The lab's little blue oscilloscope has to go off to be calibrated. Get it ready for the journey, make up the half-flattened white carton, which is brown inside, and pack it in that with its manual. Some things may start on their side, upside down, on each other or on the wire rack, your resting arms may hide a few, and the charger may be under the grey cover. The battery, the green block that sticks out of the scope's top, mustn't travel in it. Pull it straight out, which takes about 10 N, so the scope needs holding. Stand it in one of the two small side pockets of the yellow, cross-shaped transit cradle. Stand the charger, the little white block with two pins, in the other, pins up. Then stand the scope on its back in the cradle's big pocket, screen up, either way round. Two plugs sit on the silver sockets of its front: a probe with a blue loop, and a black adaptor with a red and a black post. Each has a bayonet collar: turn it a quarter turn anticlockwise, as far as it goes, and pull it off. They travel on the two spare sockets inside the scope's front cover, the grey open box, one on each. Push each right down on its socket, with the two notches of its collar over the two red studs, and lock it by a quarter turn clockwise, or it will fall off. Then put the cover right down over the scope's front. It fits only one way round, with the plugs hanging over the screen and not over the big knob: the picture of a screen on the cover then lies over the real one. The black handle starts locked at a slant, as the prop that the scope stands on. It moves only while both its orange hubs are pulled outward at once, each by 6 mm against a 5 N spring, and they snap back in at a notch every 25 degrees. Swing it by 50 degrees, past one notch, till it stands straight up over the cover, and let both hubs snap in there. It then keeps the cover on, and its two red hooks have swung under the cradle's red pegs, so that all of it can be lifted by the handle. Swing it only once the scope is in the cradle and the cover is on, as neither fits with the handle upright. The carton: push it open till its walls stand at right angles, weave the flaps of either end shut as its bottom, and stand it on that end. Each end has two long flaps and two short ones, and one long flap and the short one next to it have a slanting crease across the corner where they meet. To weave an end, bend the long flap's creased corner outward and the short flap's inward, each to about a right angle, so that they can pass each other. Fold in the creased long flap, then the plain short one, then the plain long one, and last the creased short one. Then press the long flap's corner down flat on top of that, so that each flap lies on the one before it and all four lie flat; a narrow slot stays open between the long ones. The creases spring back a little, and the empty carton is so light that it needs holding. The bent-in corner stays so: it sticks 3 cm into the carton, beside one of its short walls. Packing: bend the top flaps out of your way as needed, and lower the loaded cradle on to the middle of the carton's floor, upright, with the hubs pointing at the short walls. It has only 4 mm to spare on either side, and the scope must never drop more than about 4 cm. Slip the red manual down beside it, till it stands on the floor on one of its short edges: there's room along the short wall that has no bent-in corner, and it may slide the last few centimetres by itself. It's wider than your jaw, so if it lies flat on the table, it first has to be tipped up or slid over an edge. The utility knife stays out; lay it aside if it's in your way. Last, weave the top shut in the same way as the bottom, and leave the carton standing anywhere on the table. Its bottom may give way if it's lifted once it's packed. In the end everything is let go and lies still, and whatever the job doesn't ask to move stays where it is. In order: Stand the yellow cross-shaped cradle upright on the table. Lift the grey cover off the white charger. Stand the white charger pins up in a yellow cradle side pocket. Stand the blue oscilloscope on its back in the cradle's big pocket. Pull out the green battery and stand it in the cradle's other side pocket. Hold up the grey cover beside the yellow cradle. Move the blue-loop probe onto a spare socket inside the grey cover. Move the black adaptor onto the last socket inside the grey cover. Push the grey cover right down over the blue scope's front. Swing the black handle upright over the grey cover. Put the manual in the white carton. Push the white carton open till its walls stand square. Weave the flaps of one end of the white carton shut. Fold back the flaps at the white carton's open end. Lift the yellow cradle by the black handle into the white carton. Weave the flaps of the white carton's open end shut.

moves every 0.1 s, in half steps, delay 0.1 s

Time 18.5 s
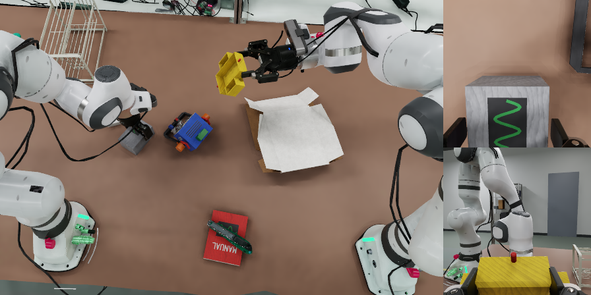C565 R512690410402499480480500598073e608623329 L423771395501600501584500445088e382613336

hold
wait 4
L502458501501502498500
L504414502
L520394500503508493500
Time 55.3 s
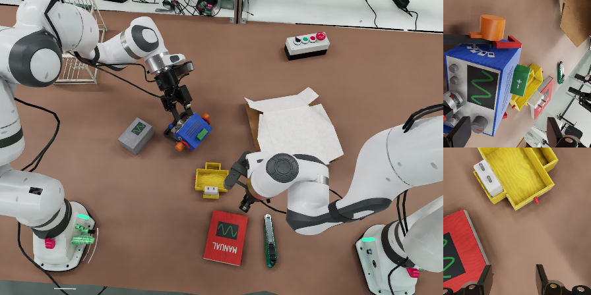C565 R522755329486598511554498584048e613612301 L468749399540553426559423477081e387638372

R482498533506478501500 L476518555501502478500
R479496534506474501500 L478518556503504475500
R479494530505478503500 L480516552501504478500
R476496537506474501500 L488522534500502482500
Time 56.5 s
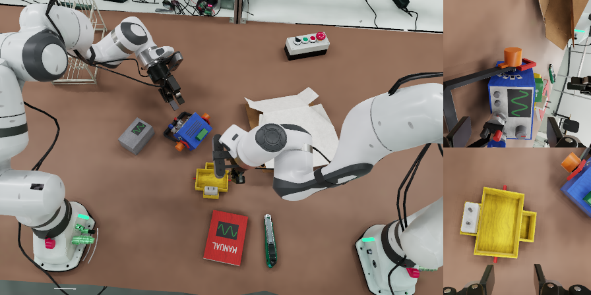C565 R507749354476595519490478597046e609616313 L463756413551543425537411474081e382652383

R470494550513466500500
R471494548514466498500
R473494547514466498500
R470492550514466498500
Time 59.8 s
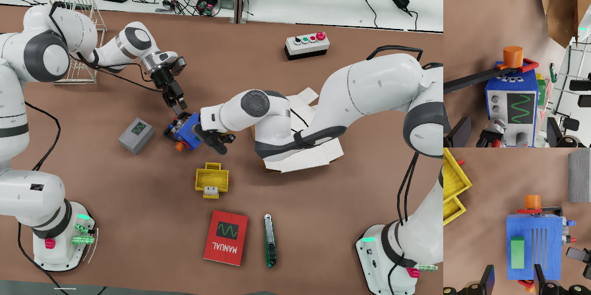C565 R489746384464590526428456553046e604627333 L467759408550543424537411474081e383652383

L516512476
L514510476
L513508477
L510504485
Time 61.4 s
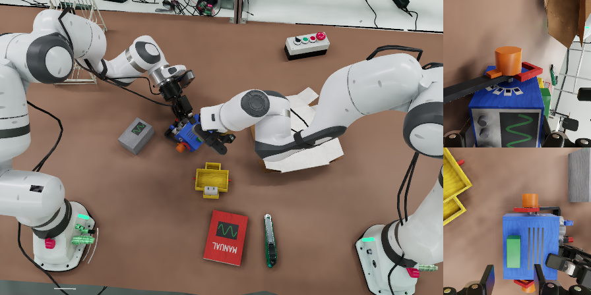C565 R489746384464590526428456553046e604627333 L474763398550542424535410474065e386652382

L498508499502500501460
L498508499
L498508499
L498508499
L498508499
L498508499
L499508497
L499508497
L499508497
L498508499
L498508499
L499508497
L499508497
R490526502501502503500 L498508499
R482546505 L498508499
R480552506501504503500 L499508497
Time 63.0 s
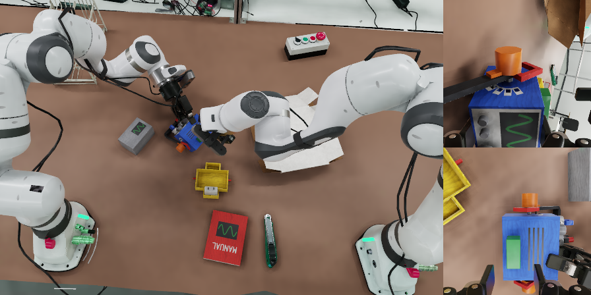C565 R488751384464589527428455553046e601629334 L474763398550542424535410474065e386652382

R483534512 L499508497
R488518512 L498508499
R488522506 L498508499
R491520509 L499508497
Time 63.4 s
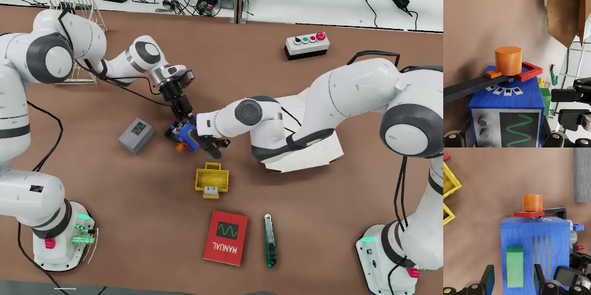C565 R485756386464589528429455554046e597633336 L474763398550542424535410474065e386652382

R492514507 L499508497
R494510504 L499508497
R494512504 L498508499
R493512506 L498508499
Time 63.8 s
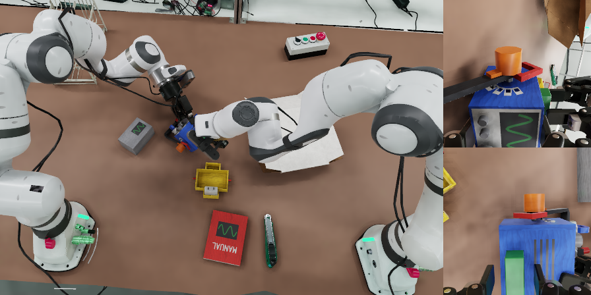C565 R484760387464589527429455554046e594636338 L474763398550542424535410474065e386652382

R495512506 L499508497
R496506503 L499508497
R497500501500500500460 L498508499
R499498502500500500460 L498508499
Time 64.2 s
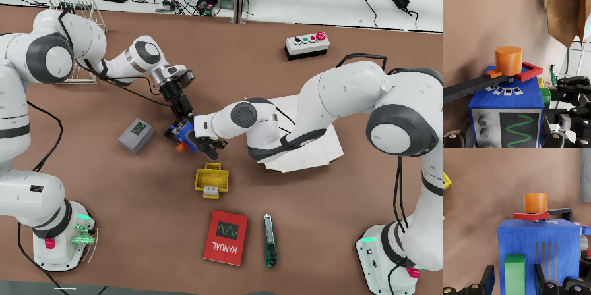C565 R483762388464589527430454554044e593638339 L474763398550542424535410474065e386652382

R500500500500500500460 L499508497
R501500498500500500468 L499508497
R500498500500500500478 L499508497
R502498501500500500479 L499508497
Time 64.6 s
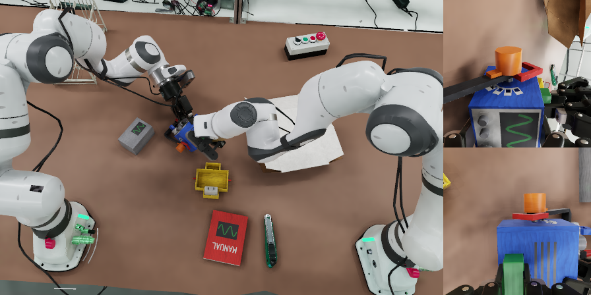C565 R483762388464589528430454554021e593638339 L474763398550542424535410474065e386652382

R502498501500500500479 L499508497
L499508497
L499508497
L499508497
L499508497
L499508497
L499508497
L499508497
L499508497
L499508497
L499508497
L499508497
L497508496
R504492497 L496508498
R506486496 L497508496
R511474492 L496508498
R511472490 L496508498
R518460486 L496508498
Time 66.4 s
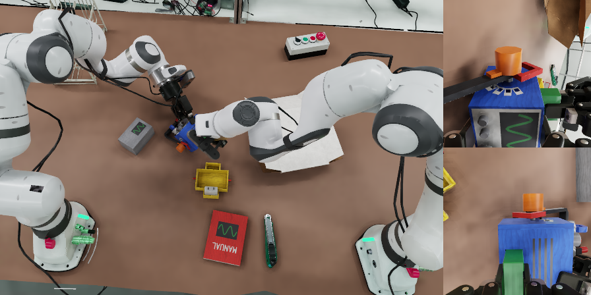C565 R485758387464589528430454554021e596635337 L474763398550542424535410474065e386652382

R519452483 L496508498
R521448479 L496508498
R520450476498504499490 L496508498
R513470473490512498490 L496508498
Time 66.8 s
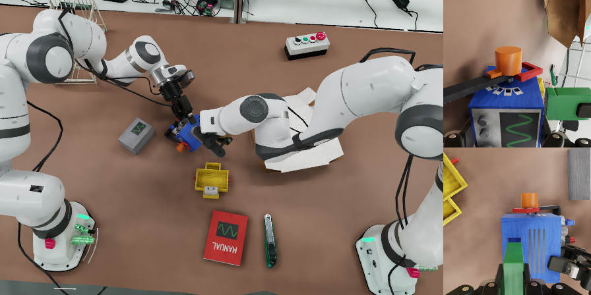C565 R489748384464589528430454555021e601628333 L474763398550542424535410474065e386652382

R508484473484520497490 L496508498
R500500471480526495490 L496508498
R499504473480528495490 L496508498
R496504471482530496490 L496508498
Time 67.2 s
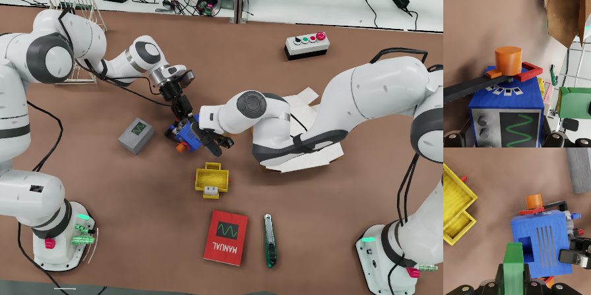C565 R492745379471593523439463570021e604625329 L474763398550542424535410474065e386652382

R495504473482530496490 L496508498
R497506474483530494490 L496508498
R495506473483532494490 L496508498
R495506473483532494490 L496508498
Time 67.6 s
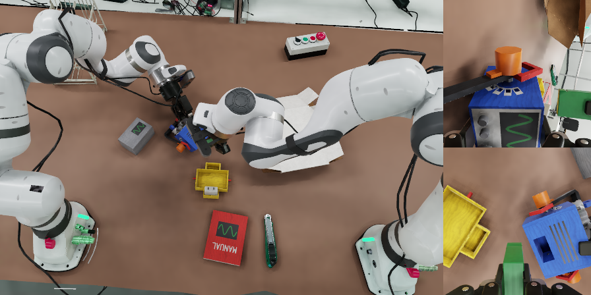C565 R493746373480597516458477588021e602625328 L474763398550542424535410474065e386652382

R495508473484530492490 L496508498
R496506476484532492490 L496508498
R494506475486532491490 L496508498
R495506473486532491490 L496508498
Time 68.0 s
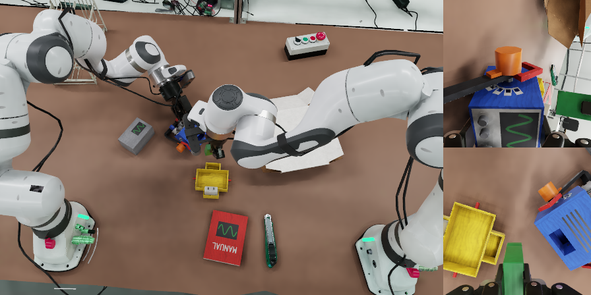C565 R493747368489599509479489597021e600626328 L474763398550542424535410474065e386652382

R496506476487532490490 L496508498
R495510478489530490490 L496508498
R495514478491530491490 L496508498
R493520486494518495490 L496508498
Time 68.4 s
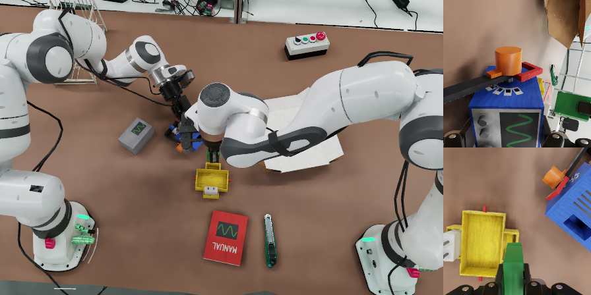C565 R494748362498600502502498600021e597628329 L474763398550542424535410474065e386652382

R494520495497506496490 L496508498
R493520501 L496508498
R494520499500504500490 L496508498
R494518499 L496508498
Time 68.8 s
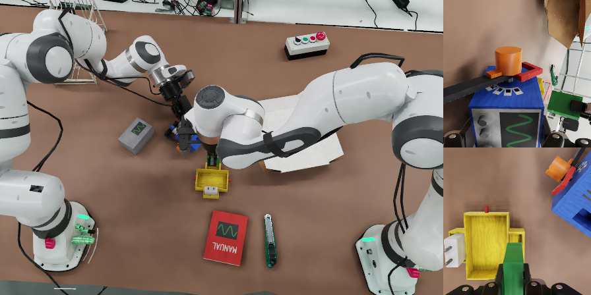C565 R494751361499600500505500600021e595629330 L474763398550542424535410474065e386652382

R495518502 L496508498
R494518499500502500490 L496508498
R492512498 L496508498
R493506501 L496508498
